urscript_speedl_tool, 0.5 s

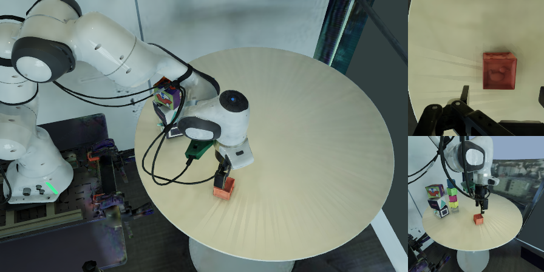R 66 1106 639, -2 100 -2, 38 2 93, 88. Camera 1216, 0 81 58, 100 0 0

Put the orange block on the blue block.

speedl(in_tool([-0.001, -0.002, 0.030, 0.00, 0.00, 0.00]), a=5)
rq_move(1)
